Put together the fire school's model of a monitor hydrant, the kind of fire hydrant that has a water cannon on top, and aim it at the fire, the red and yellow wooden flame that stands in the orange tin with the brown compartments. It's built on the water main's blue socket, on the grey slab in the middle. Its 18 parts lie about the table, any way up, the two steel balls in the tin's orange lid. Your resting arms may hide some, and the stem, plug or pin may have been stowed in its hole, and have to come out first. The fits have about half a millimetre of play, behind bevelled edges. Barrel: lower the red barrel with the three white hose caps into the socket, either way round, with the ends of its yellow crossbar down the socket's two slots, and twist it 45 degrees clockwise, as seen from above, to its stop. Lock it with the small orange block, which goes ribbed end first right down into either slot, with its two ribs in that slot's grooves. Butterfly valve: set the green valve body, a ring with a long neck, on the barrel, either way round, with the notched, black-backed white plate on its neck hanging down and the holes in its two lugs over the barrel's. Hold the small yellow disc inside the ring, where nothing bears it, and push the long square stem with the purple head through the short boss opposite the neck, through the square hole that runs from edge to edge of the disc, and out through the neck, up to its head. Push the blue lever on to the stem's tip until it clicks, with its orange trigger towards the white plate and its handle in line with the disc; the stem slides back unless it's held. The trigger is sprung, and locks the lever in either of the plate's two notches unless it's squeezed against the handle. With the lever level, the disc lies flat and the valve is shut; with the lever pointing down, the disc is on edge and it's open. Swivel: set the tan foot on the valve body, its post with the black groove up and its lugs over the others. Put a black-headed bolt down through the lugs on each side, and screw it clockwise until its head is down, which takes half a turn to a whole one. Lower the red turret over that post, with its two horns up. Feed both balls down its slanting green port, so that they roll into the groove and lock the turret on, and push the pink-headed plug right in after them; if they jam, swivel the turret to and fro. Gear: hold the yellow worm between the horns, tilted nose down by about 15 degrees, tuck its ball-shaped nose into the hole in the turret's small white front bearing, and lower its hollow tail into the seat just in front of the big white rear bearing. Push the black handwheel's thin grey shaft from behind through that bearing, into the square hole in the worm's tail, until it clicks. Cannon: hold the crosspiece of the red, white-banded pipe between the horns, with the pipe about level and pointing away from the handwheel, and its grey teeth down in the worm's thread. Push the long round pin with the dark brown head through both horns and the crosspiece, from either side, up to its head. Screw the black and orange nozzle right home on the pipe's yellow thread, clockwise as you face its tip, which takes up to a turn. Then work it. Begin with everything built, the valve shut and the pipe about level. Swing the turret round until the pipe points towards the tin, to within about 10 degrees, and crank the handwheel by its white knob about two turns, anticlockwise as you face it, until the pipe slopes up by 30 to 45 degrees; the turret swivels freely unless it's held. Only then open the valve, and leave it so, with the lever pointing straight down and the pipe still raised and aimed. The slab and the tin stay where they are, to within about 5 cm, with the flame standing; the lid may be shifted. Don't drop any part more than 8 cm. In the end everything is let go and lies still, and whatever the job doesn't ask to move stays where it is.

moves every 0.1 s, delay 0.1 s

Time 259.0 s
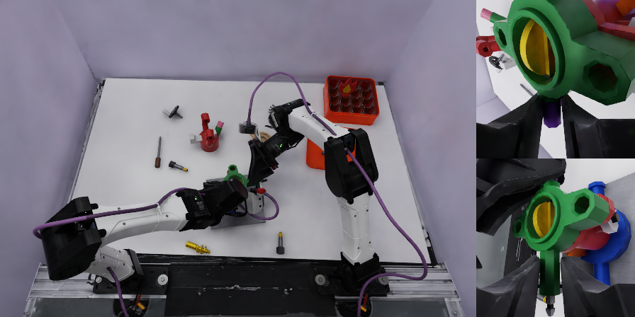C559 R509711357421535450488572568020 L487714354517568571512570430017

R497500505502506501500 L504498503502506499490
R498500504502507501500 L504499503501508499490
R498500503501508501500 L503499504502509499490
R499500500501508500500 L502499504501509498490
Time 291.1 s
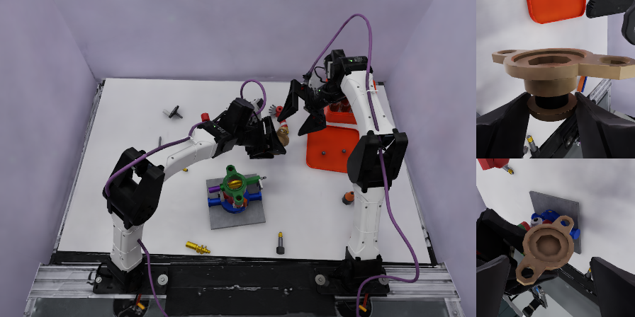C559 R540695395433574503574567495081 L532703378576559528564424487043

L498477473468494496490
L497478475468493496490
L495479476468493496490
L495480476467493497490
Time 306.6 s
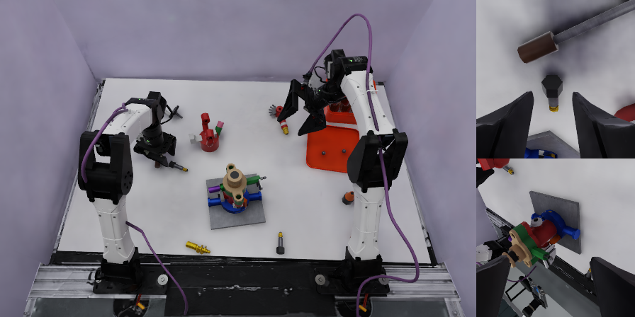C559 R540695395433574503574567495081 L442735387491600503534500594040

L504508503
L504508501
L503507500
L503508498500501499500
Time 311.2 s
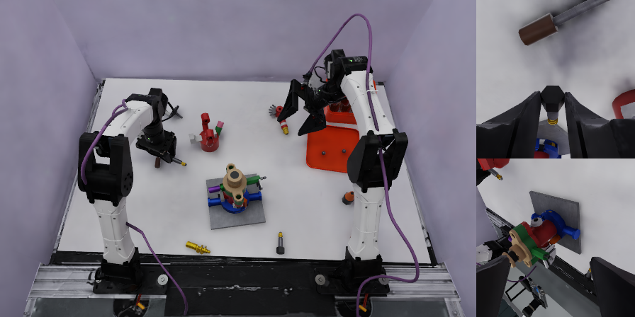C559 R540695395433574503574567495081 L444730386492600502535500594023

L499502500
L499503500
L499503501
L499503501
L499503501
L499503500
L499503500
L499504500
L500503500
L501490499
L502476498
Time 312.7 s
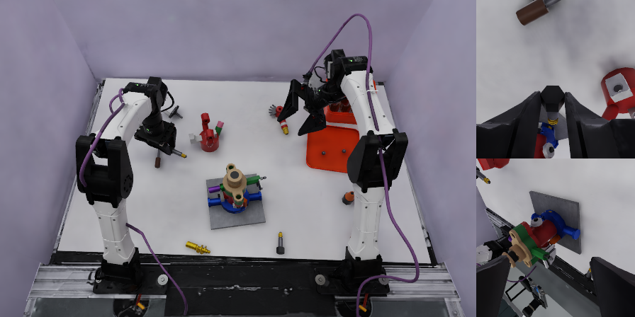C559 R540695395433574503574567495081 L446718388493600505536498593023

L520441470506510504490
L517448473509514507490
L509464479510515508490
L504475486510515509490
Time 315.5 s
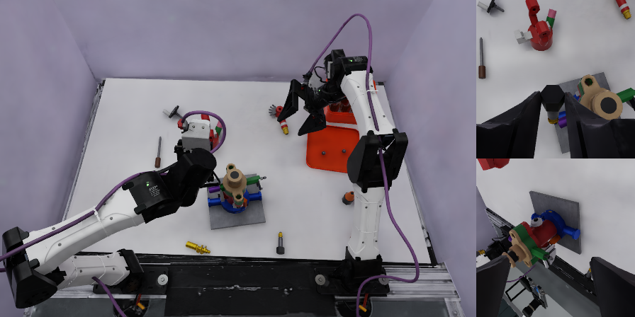C559 R540695395433574503574567495081 L481678358512541590599497488023

L531477486530507493490
L534480482529505491490
L527480486524502490490
L525488486518500489490
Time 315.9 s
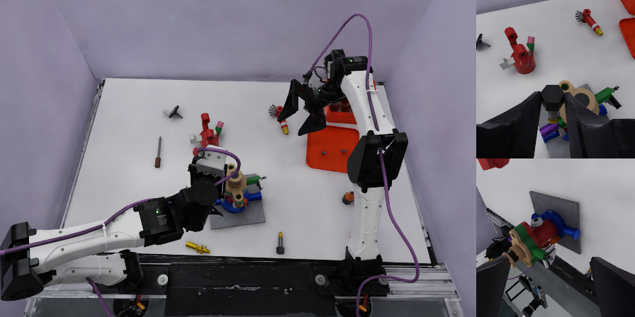C559 R540695395433574503574567495081 L490677353523521595597502475023

L523495486513498489490
L518500487509498490490
L515509488506498492490
L508510492504497492490
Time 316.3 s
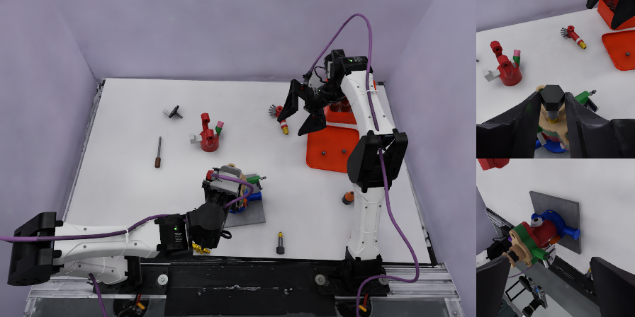C559 R540695395433574503574567495081 L500678347527507596596503472023

L507512493502497493490
L505510494502498494490
L503510496501499494490
L501510497501499495490
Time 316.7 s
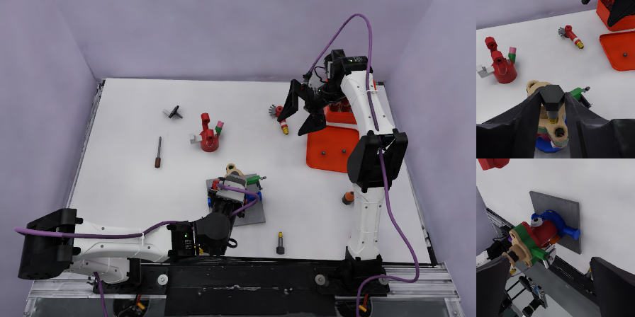C559 R540695395433574503574567495081 L502682345526504597597501474023

L500512497501500496490
L501512497501500496490
L501511497501500496490
L501510497501500496490
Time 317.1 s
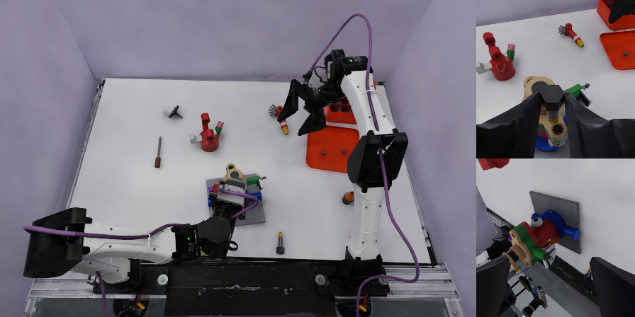C559 R540695395433574503574567495081 L503686345525503597597500475023

L501509497501501497490
L500509497501501497490
L500506497
L500504497
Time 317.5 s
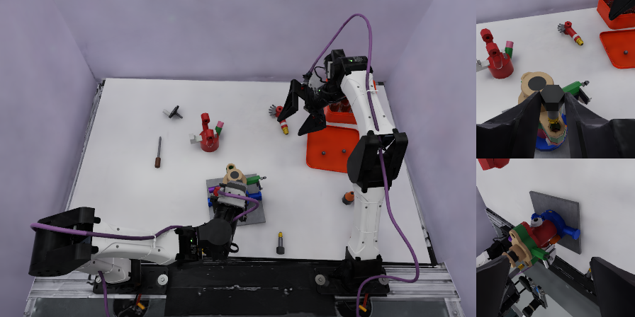C559 R540695395433574503574567495081 L503688345525503597597499475023

L499502498
L498502498
L498503498
L498503498
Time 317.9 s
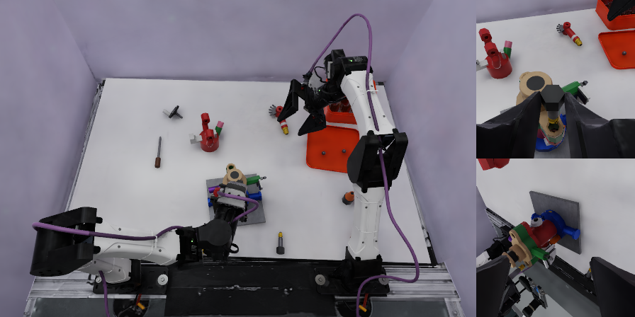C559 R540695395433574503574567495081 L504688344525503597597498475023

L499502498
hold
hold
hold
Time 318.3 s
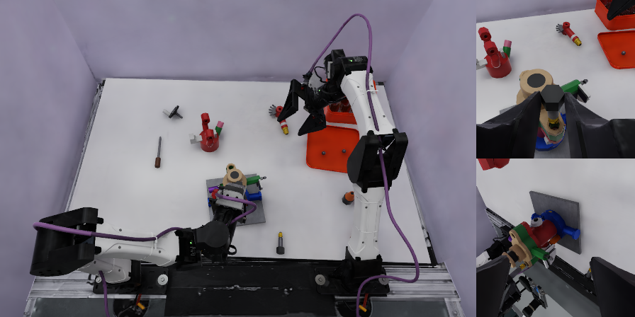C559 R540695395433574503574567495081 L503689344525502597597497475023

hold
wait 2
L500502499
L500502498
L500504498
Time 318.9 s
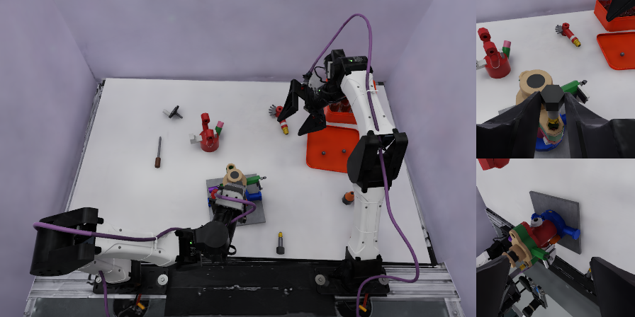C559 R540695395433574503574567495081 L503688344525501597597496475023

L500504499
L499505500500499501490
L500505501
L500503501
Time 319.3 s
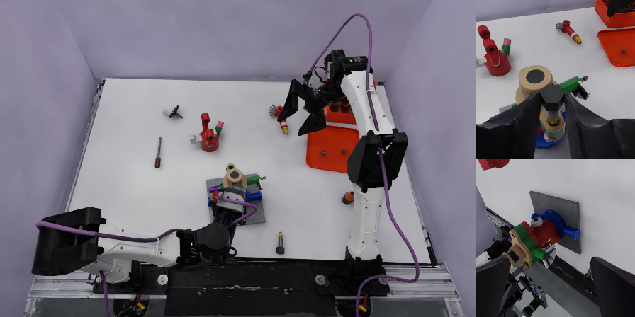C559 R540695395433574503574567495081 L503690343525502597597498475023

L500502501
L500503501
L501505501
L501505501
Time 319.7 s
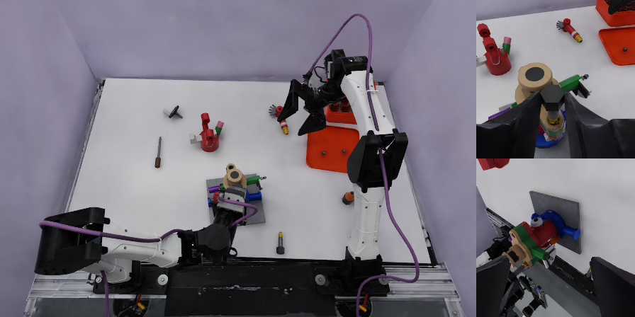C559 R540695395433574503574567495081 L503692343525502597597498475023

L500505501
L500504501501500499490
L499504500
L500504500
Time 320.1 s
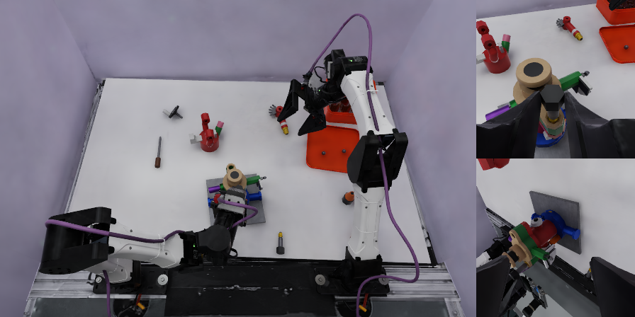C559 R540695395433574503574567495081 L503694343525502597597499475023

hold
hold
L500498501
hold
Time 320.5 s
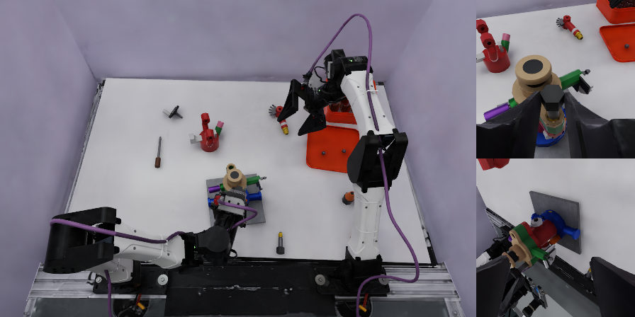C559 R540695395433574503574567495081 L503695343525502597597499475023

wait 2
L500501500
L500502500
L499505500
L499509500
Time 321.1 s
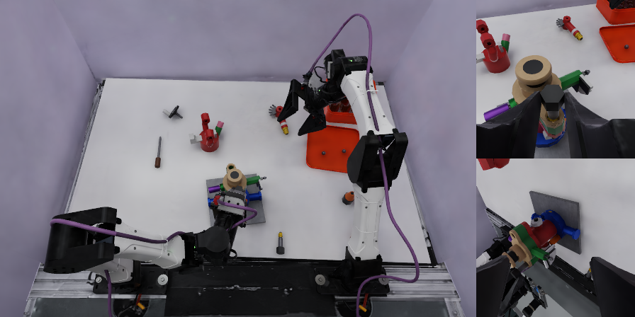C559 R540695395433574503574567495081 L503695343525501597597498475023

L499511500
L500512500
L500511500500501501490
L500511500
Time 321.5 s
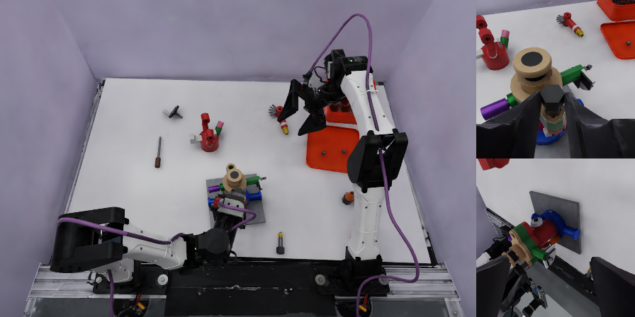C559 R540695395433574503574567495081 L503698343525501597597499475023

L499508500
L499509500500500502490
L498509500500500503490
L499509500500500504490
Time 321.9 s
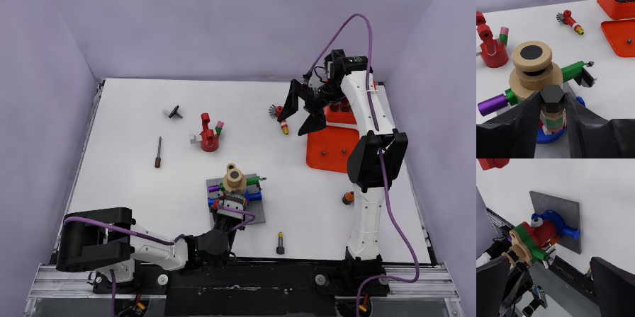C559 R540695395433574503574567495081 L503700343525501597597498475023

L498509500500500504490
L498509500499500505490
L499506500500500503490
L500503500500500501490
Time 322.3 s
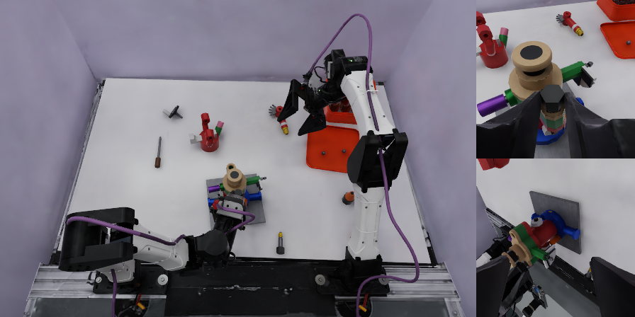C559 R540695395433574503574567495081 L503700343525500597597498475023

L500503500
L500504500
L500504500
L500504500
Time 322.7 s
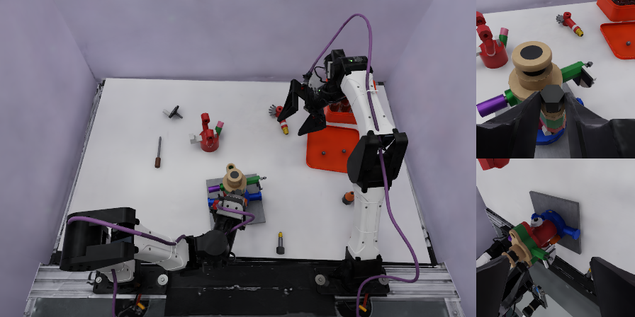C559 R540695395433574503574567495081 L503700343525500597597497475023

L500504500
L500504500
L500504500
L500504500
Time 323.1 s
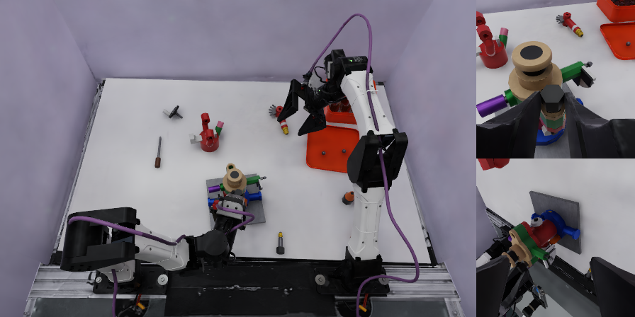C559 R540695395433574503574567495081 L503700343525500597597497475023

L500503500
L500503500
L500503500
L500503500
L500503500
L500503500499500502514
L500503500499500502510
L500503500499500502509
hold
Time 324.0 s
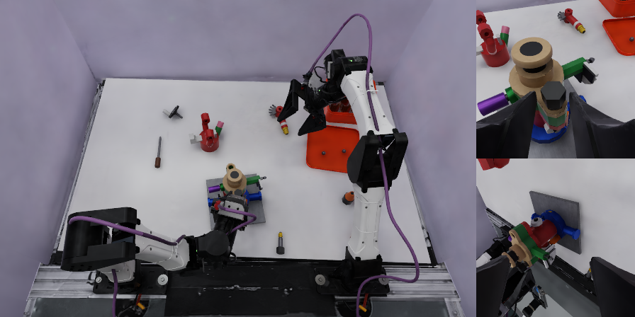C559 R540695395433574503574567495081 L503701343525501597597500475033

L501494500500500496500
L501493500501500496500
L499490491501500496500
L496487483501500496500
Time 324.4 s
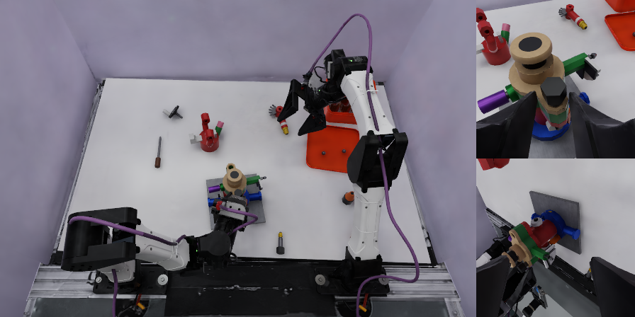C559 R540695395433574503574567495081 L503703343525503597597502475033

L494485478499504497500
L491482478498506498500
L491482486494507501500
L494487491490508505500
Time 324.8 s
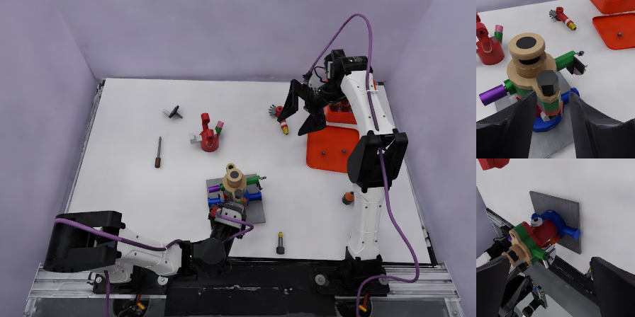C559 R540695395433574503574567495081 L502698337531502595595498469033

L498494496485508509500
L503494499480508510500
L503499502476504511500
L500504504473501513500
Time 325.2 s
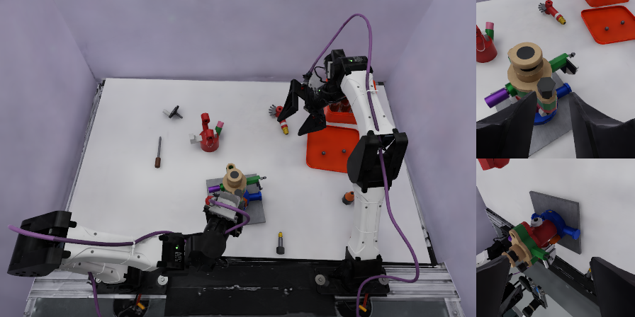C559 R540695395433574503574567495081 L503691336538514592593495463033

L497508503472498513500
L495510502471495512500
L493512502471492511500
L493510502472489510500
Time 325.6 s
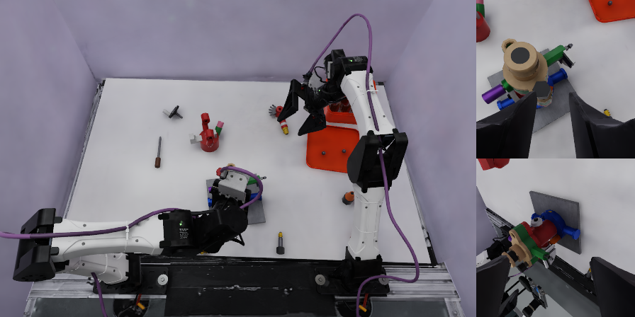C559 R540695395433574503574567495081 L505689338534539585594493466033

L492507502473487508500
L492505502474485507500
L491504501476484506500
L491503501478483506500
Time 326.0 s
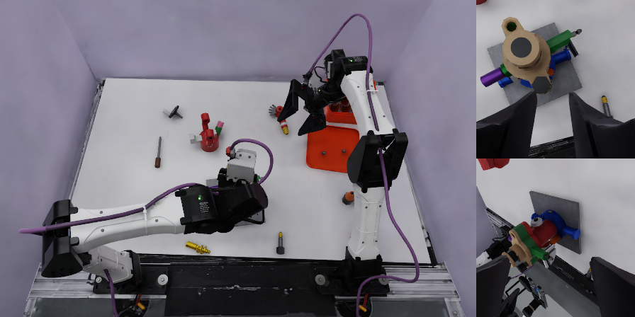C559 R540695395433574503574567495081 L505691340523560577597492477033

L488504498481485505500
L486505496484487505500
L484504495486488505500
L487502496488488505500
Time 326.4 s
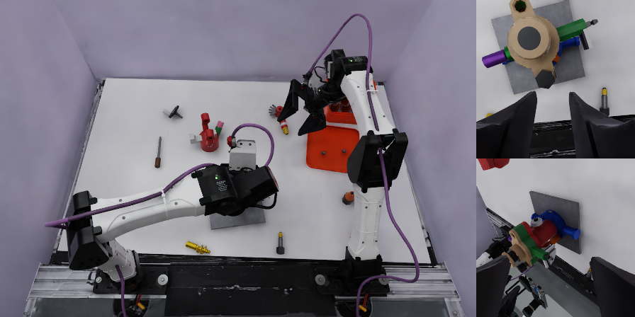C559 R540695395433574503574567495081 L504693341508576564600494495033

L492501499488486504500
L494501502487485504500
L496501505489486503500
L496501506492488503500
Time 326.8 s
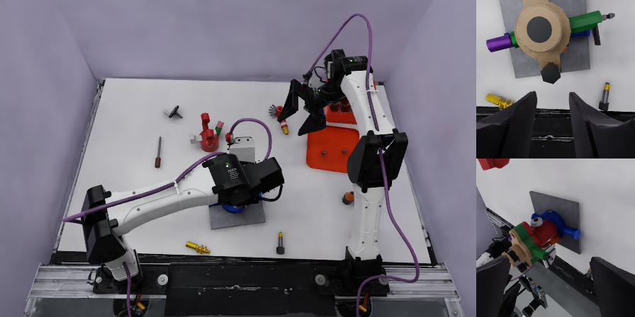C559 R540695395433574503574567495081 L503694341498584555600497507033

L496502505494491503500
L498501505496492502500
L498500506497493501500
L497498506499495501500
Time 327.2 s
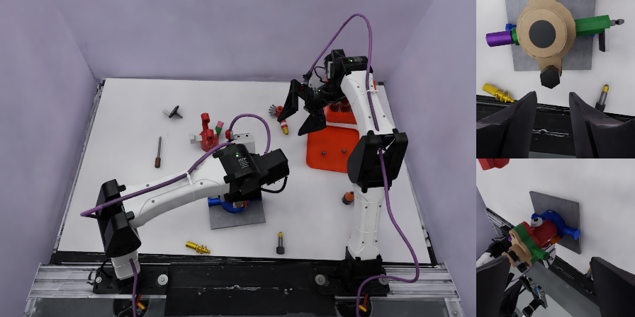C559 R540695395433574503574567495081 L504695342493587549599500516033

L497496504500497501500
L497495504
L498495504
L498496504
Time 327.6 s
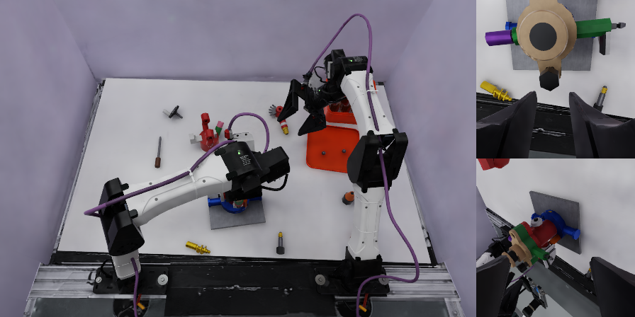C559 R540695395433574503574567495081 L504696342491588547598500519033

L498496504
L498498503
L498499502
hold
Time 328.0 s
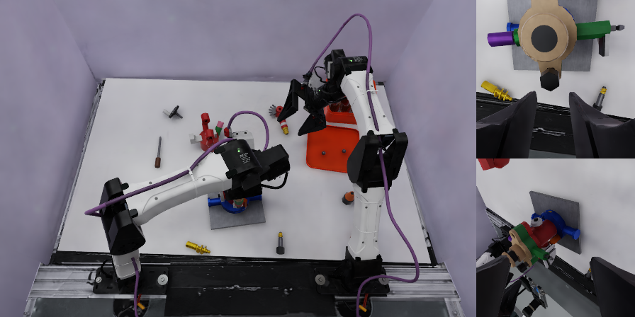C559 R540695395433574503574567495081 L503695343491588547598500520033

hold
hold
hold
hold
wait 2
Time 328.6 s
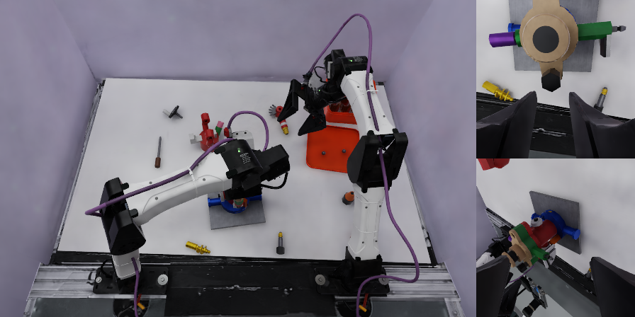C559 R540695395433574503574567495081 L503695343490588547598500520033

hold
hold
hold
L501505502500494499500
L502510505501489498500
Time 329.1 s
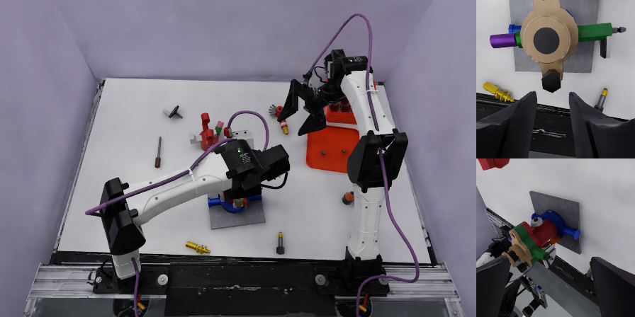C559 R540695395433574503574567495081 L503695343490587548598500520033

L502510505501489498500
L501511504501492498500
L499510503501496499500
L497512502
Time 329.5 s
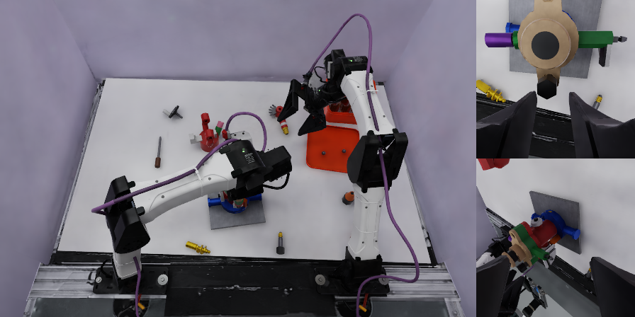C559 R540695395433574503574567495081 L504697344487587547596499528033

L497512502
L497511501500499500500
L497509501
L496510501499499500500
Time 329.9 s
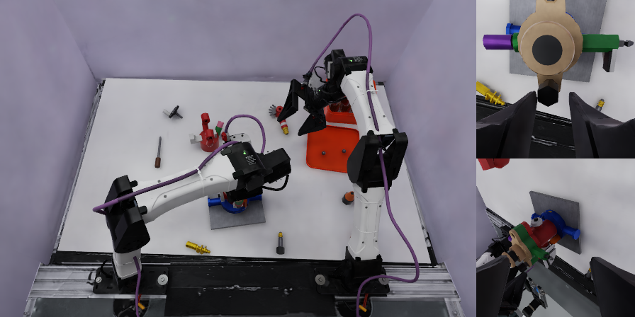C559 R540695395433574503574567495081 L503700345486587547596500529033

L495509500
L497505500
L498504499
L498503498
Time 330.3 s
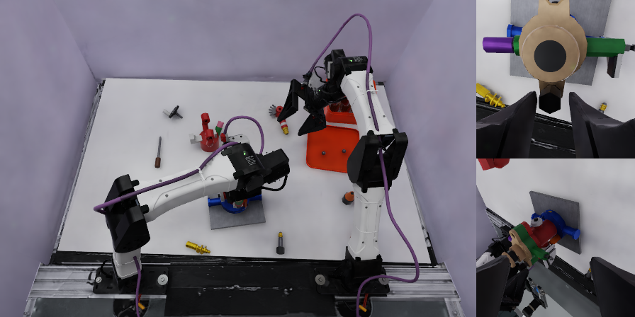C559 R540695395433574503574567495081 L502702345484587547595501530033

L498502498
L498502498
L498501499
L499498499
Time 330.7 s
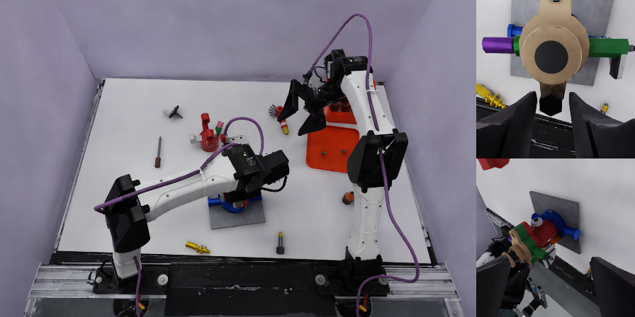C559 R540695395433574503574567495081 L502704345484587546595502530033

L500497499
L500496499
L500496499
L500498499
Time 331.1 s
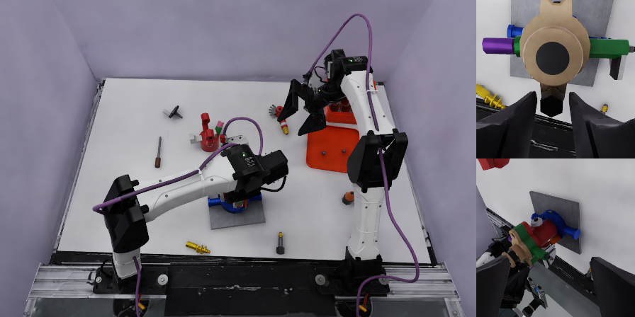C559 R540695395433574503574567495081 L502703345485587547595501531033

hold
L500502499
L500502499
L500502499
L500501499500500501494
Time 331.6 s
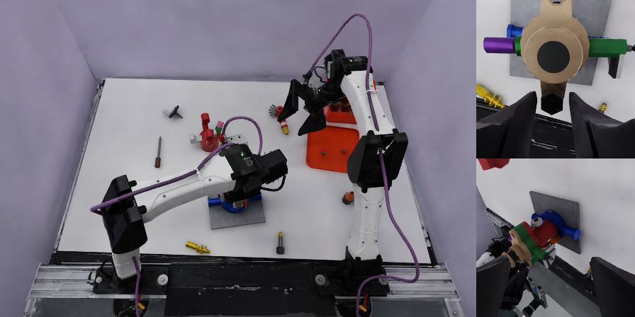C559 R540695395433574503574567495081 L502703345485587547595500531033

L500501499500500501494
L500501499500500501488
L500501499500500501488
L500501499500500501488
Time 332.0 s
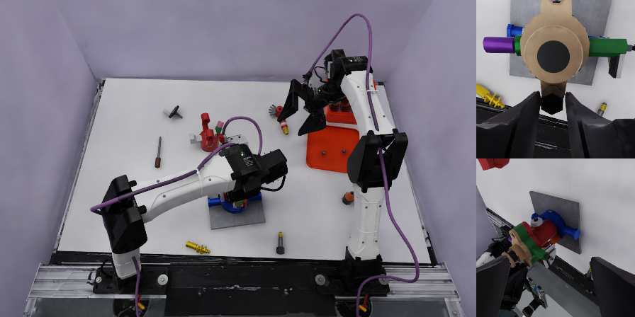C559 R540695395433574503574567495081 L502703345485587547595500531023

L500501499500500501489
L500501500500500501494
L500501501500500500494
L501501501500508500494
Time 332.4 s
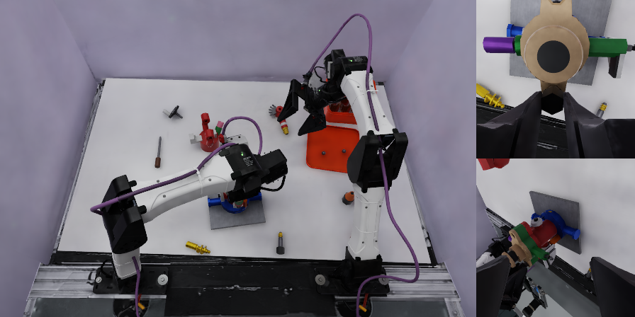C559 R540695395433574503574567495081 L502703345485587547595500531021

L503501501500516500504
L503502500500524501500
L504502500500528501500
L504502500500530501500
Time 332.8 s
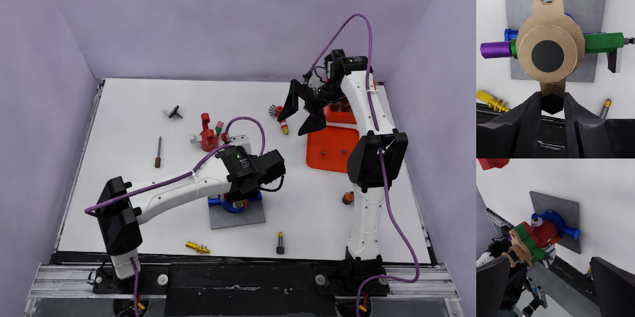C559 R540695395433574503574567495081 L502703345490587548598500522021

L504502500499531501500
L504503499499532501500
L504503499499533501500
L504503499499533501500
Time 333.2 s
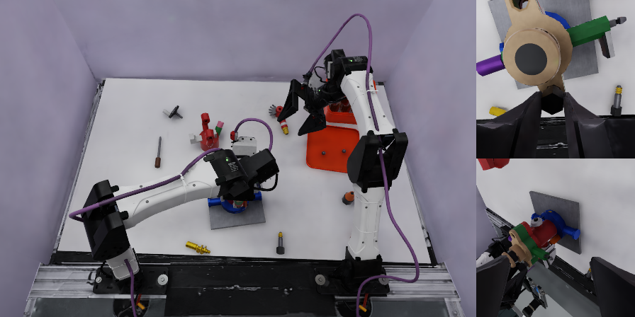C559 R540695395433574503574567495081 L503703345504587550600499492021

L504503499499533501500
L504503498499533501500
L504503498500533501500
L504503498500533501500
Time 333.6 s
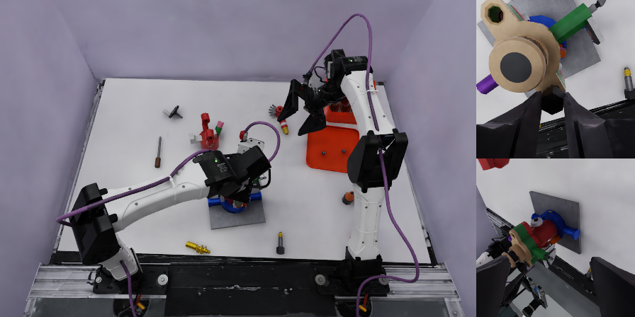C559 R540695395433574503574567495081 L504703345518587546594499465021

L504503497500533501500
L504503497500533501500
L504503497500533501500
L503503497500533501500
